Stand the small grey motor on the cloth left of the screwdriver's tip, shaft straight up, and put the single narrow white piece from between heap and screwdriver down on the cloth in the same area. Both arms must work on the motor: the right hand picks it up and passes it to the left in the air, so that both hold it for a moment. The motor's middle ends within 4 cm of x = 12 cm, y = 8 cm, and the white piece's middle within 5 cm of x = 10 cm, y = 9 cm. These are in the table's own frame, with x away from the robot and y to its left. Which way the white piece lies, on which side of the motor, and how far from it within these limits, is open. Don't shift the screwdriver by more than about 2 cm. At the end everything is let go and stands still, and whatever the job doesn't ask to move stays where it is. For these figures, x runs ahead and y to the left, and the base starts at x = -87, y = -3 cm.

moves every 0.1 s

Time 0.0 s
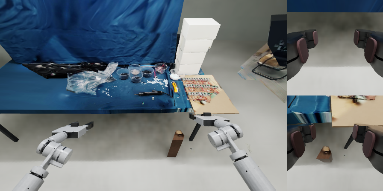C545 R612707410504569573600499495101e614646249 L394723400499568573600502500102e387649237 E500545

R500498497498506504500 L500495497503503501500 B500500496
R502497492496512508500 L503491494505505502500
R500497495498508505500e504498505 L502496494502503501500
R499497495499506504500e510498503 L503496493503504501494
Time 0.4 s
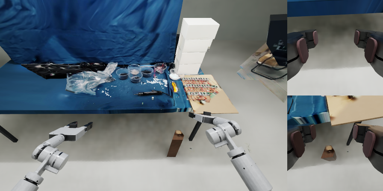C545 R611706408507571570598508482101e612646252 L393720398501564577600504494098e384649231 E500545

R503498491498507504500 L503491493505506502494
R502497491497508505500 L503493490505506502500
R500497493498506504500 L503494493504504502500
R500497493498506504495 L503495492504504502500
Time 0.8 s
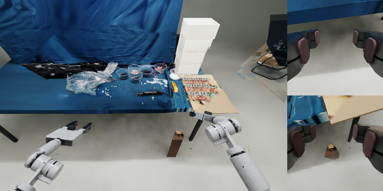C545 R611704405508574567595515472098e609646253 L394716395506558581599509487096e379647224 E500545

R500498491497508505495 L504493491505506502500e484494483
R499496492498508505500 L504494489505506502500e482493482
R499498493498506504500 L503495491504504502500
R499499492498507504500 L503496491503504502496
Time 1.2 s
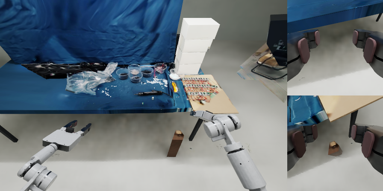C545 R610703403510577564590520462097e605646255 L395712392510553584597513481096e374645217 E500545

R499497492498508505500 L505493491505506502500
R498498491497508505500 L505493490505506502500
R500498493498507504500e501499505 L504497491503504501500
R498498493498506504500e504499504 L504496492504504501500
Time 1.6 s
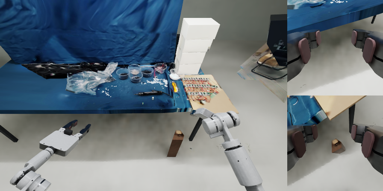C545 R609701400511579560583526451096e602645257 L397708389515547587595517474090e371642212 E500545

R500498491498507504500 L505494491505505502500
R498497492498508505500 L505495489505506503500
R497499493498506504500 L504497491504505502500
R498498493498507504496e503498506 L504498491504504501495
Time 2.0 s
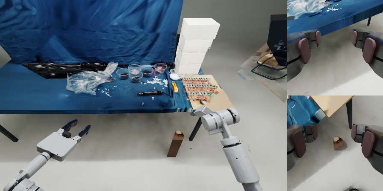C545 R607699397511582556574531440094e599644260 L399704385522539589591524467087e368640207 E500545

R498499491497508505500e504498507 L506495491505505502495
R499498492498508504500 L506495490505505502500
R499499493498507504500 L505497492504504502500
R498500493498506504500e503498506 L505498492503505502500
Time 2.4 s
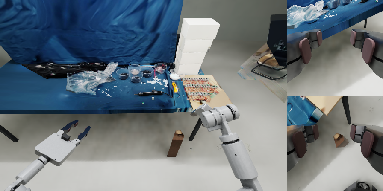C545 R605698394511584552564534432091e598643263 L402701382528533590588530462084e368638203 E500545

R498499492498508505500e505498506 L506496491505506502500
R499499491497508505500 L506495490505505502500e505499494
R499499493498506504500 L505497492503504501500e506500495
R498499494498506504500 L505497492504504502495
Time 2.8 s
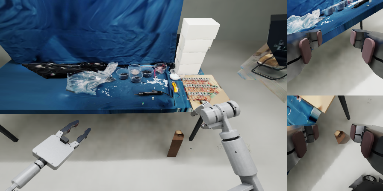C545 R604697392510586549555536425091e598642266 L404698378533528590584535458084e367637202 E500545

R497500492497508504500e505498506 L506497491505505502495
R496498492498508505500e507498506 L507496490505505502500
R500499493498506503500 L505497492504504502500
R499500493498507504496 L505498493504505501500e495499502
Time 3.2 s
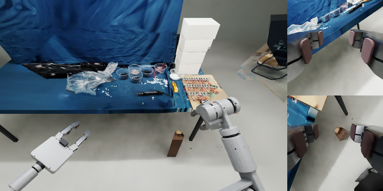C545 R601696389509589545542538418089e598641269 L407696374540522589579542454078e368637201 E500545

R497500492498508505500 L507497492505505501500
R497500491498508505500e506498505 L507496491505505502500
R497500493498506504500e511499505 L506497493504504502500
R500500494498506503500 L506497493504504502495
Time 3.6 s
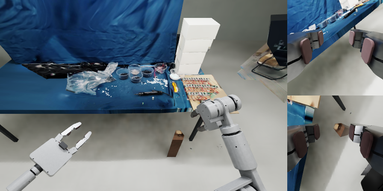C545 R599695386507591542530538413086e598640271 L410694370546516587573548452075e366637202 E500545

R498500493498508505500 L507497491505506502495
R497501491497508505500 L507497491505506502500
R498501493498506504500e507498505 L505498493504504501500
R497500494498507504500e510499504 L506497493504504501500
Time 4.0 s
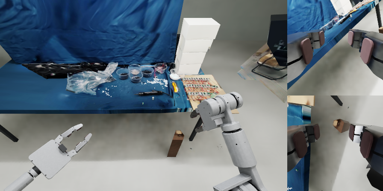C545 R596695384504592539518538409086e597639272 L413692366553512584568553450072e364637203 E500545

R499501492497508504500 L508497492505505502500
R497500492498508505500 L508497492506505502500
R498501493498507504500 L506498494504504502500
R497501493498507503496e506499503 L506497494504505502496e491499507
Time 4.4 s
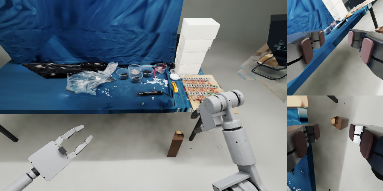C545 R594694381501593535503535407083e596638274 L416690362559507580562560449069e363637206 E500545

R496500493498508503500e507499503 L508496491505506502500
R499501492498508503500 L508497491505505502500
R499501493498507502500 L507498494504504501500
R497501493498508501500 L507498494504504501500
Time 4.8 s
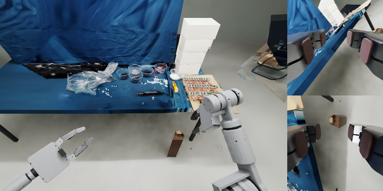C545 R592694378501594533490533406080e596638275 L419688359565503576556566450066e360637210 E500545

R496501493498510502500e502499502 L508497492505505502500
R495502492498509502500e505499503 L508497492505506502500
R499501493498507500500 L506498494504505502500
R497501493498508501500 L507498494504504502496
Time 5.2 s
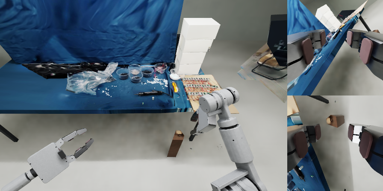C545 R590694376502595530478530407080e595637276 L422687356571500571550571450066e358637213 E500545

R496501493498509501500e501499502 L509497492505505502500
R495502492498509501500e504498503 L509497492505506502500
R499501493498508501500 L507498494504504502500
R498501493498508501496 L507498494504504502500
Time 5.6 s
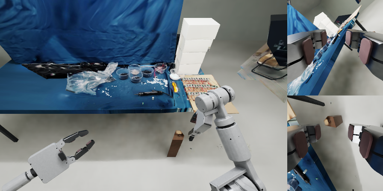C545 R587693374504596528465527410080e594636278 L425685352576497565544577453060e356637217 E500545

R496502493498509501500 L509498492505505502500
R495502492498510501500e503498503 L509497493506506502500
R496501493498508501500e509498504 L507498495504505501500
R499501494498507500500 L507498495504504501496
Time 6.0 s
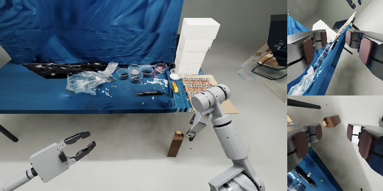C545 R584693371505597524451524416075e593635280 L430684348582494557537582456057e354637223 E500545

R497502493498509501500 L509497492505505502500
R495502492498509502500 L509497492505506502500
R497502493498508501500e506498503 L507498494504504502500
R497502494498508501500e509498505 L507498495504504502500
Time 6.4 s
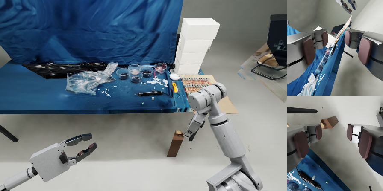C545 R581693369505598521440520423075e592633281 L433683344586493550531586460054e352637227 E500545

R498501494498509500500 L509498492505505502500
R496501493498510501500 L509497493506506502500
R496502493499507501500e504499502 L507498494504505502500
R497502493498507501496e507499503 L507498495504504502496
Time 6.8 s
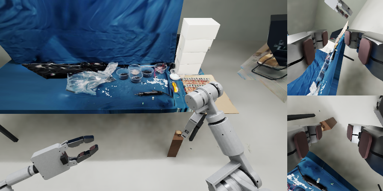C545 R578693366506598518430517431072e591632282 L437682340590493543524590464052e351637232 E500545

R499502493498509501500 L509498493505505502500
R496502493498510501500 L510496493506506502500
R496502493498508501500 L508498494504504502500
R496502494498508501500e507498505 L508498495504504502500
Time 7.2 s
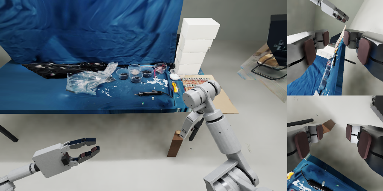C545 R575693364505599515420513441069e589631284 L440680337593493535519594470048e350636236 E500545

R496502493498510501500e509497506 L510498492505506502500
R499501494498509500500 L510497493505506502500
R498502494498507501500 L507498495504504501500
R496502494499508501500 L508498494504504501495
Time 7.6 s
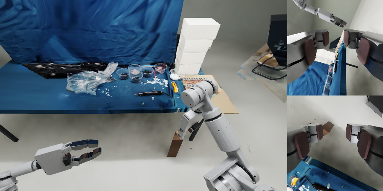C545 R573693362505599512413510452069e590630285 L444680333596493527514596476045e349636241 E500545

R496502493498510501500e505498503 L510498492505505502495
R495502492498509502500e508497505 L510497493506506503500
R500501495499507500500 L508498495505505502500
R498502494498508500496 L507498495504504501500
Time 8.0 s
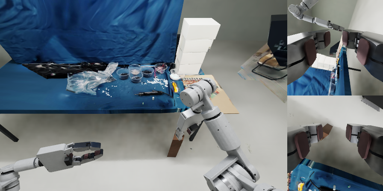C545 R571693360504600509407507464066e590629287 L448679330598494518509598483042e349635244 E500545

R497503493498508501500 L508498494504504502500
R497502494498507501500e508498504 L508497495504504502500
R498502495498507501500e512498505 L507498495504504501500
R502502497499506500500 L507498496503503501500
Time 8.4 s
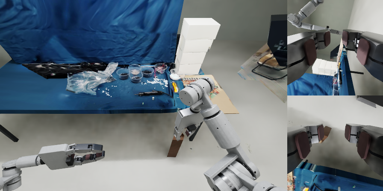C545 R568693358503600506404504473064e590628288 L451678327599496512506599488042e348635247 E500545

R500502496499505500500 L506498497502503501496
R499503495499505501500 L505499496503503501500
R499503495499505501500e510499503 L505499497503502501500
R500502495498504500500e513498505 L505499498502502501500
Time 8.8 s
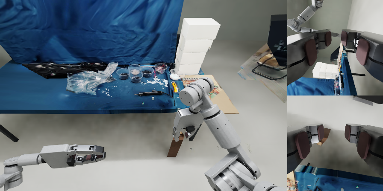C545 R566694356501600504402502480064e591628288 L453678325600497508503600492036e348634248 E500545

R504502497499504499500 L504499498502502501500
R502502498499504500500 L504499498502502501500
R501503496499503500500 L504499498
R501502496499503500500e509500502 L503499499501502500500
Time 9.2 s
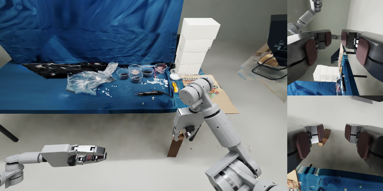C545 R565694356501600503401502486064e592627289 L454677323600499504501600495036e347634249 E500545

R500502497e512498504 L503499499e499498506
R504502498499502499500 L503499500501501500500
R503502498 L502500499
R502502498500503500500 L502500500501501501500
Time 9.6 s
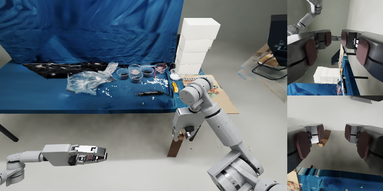C545 R565693356501600503401501489064e595626291 L455677322600499502501600497036e347633251 E500545

R502502497499504500500e509500501 L503499499
R502502497499503500500e511498503 L502499499
R504502499500503500500 L502500500501501500500
R503502498499504500500 L502500500
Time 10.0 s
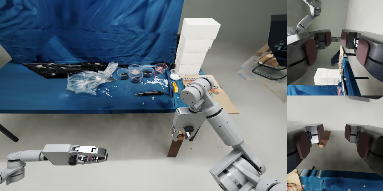C545 R565694355500600502400500494064e596626291 L456677322600500501500600499036e347633251 E500545

R502502497499504500500 L502499500
R502502497499503500500 L503499499501501500500
R502503497499503500500e508498503 L503499499
R501502498499504500500e510498503 L502499500501501500500
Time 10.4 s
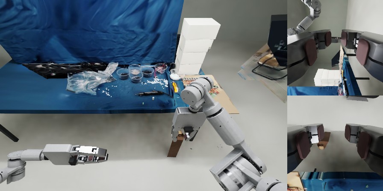C545 R564694354499600501400499499064e597626292 L456677321600501500499600500036e347633252 E500545

R504502498499504500500 L502500499
R503502498 L502500500
R503502498
R503502498
R503502498
R502501499
R502502499
R501501499
R501501500
B505501500
B510502500
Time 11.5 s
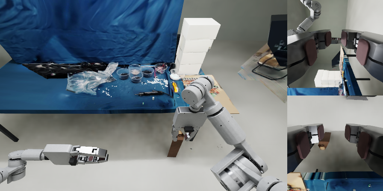C545 R564694354499600501400499502064e598625292 L457677321600501499499600500036e347633252 E500545

B515504500
B518505500
B519505500
B519505500
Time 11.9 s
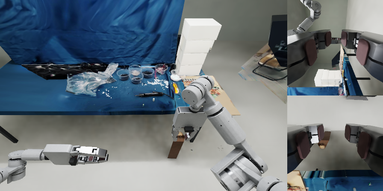C544 R564695361499600501400499499064e599626300 L457678325600501501499600500036e349634253 E500545

B519505500
B519505500
B519506500
B519506500
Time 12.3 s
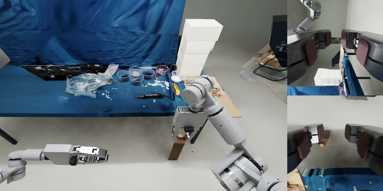C544 R562696357499600501400499501064e597628295 L455679322600501500499600500036e346635252 E500545

B519506500
B519505500
B519505500
B519505500
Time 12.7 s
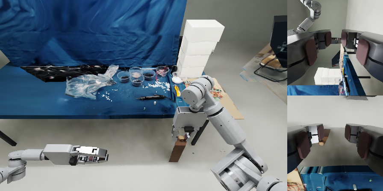C544 R561696358499600501400499501064e595628296 L454679323600501500499600500036e344635254 E500545

B519505500
B519506500
B519506500
B519506500
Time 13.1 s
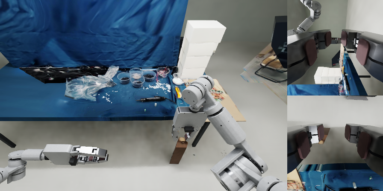C544 R564695358499600501400499500064e599627296 L458678322600501501499600500036e349634252 E500545

B519505500
B519505500
B519505500
B519505500
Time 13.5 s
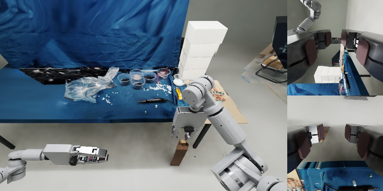C544 R564698359499600501400499500064e599629297 L457681324600501501499600500036e348637253 E500545

B519506500
B519506500
B519506500
B519505500
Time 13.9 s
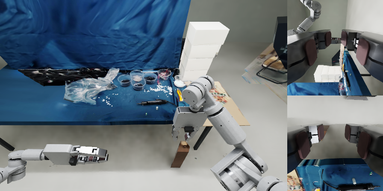C545 R561697356499600501400499500064e597629294 L455680320600501501499600500036e346636249 E500545

B519505500
B519505500
B519505500
B519505500
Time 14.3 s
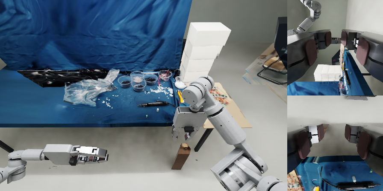C544 R564698356499600501400499500064e599629295 L457681321600501500499600500036e348637251 E500545

B519506500
B519506500
B519506500
B519505500
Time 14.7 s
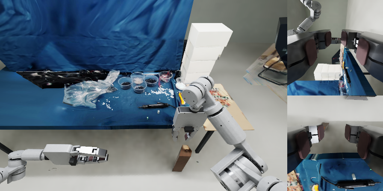C544 R563696356499600501400499500064e598628295 L456679321600501501499600500036e347635250 E500545

B519505500
B519505500
B519505500
B519506500
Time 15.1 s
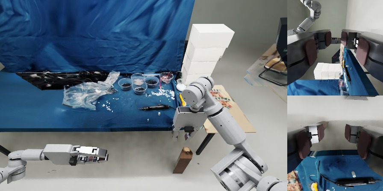C544 R561699358499600501400499500064e596631297 L454682323600501500499600500036e345638253 E500545

B519506500
B519506500
B519505500
B519505500
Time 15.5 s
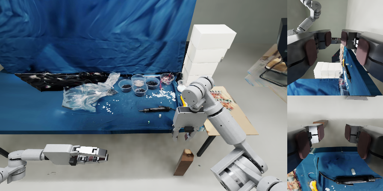C545 R563695357499600501400499500064e598627295 L456678322600501500499600500036e347634252 E500545

B519505500
B519505500
B519506500
B519506500
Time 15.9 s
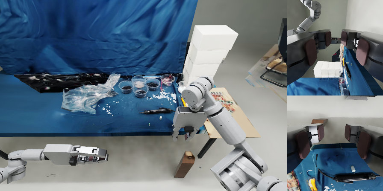C544 R563696357499600501400499501064e598627295 L456679322600501500499600500036e347635252 E500545

B519506500
B519505500
B519505500
B519505500
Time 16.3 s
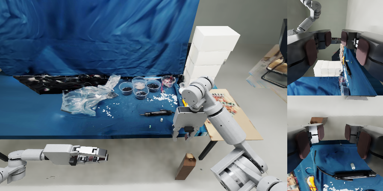C544 R564694357499600501400499501064e598626295 L456677322600501500499600500036e347633253 E500545

B519505500
B519505500
B519505500
B519506500
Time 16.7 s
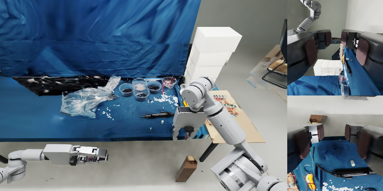C544 R562696359499600501400499501064e596627297 L455679326600501499499600500036e345635257 E500545

B519506500
B519506500
B519505500
B519505500
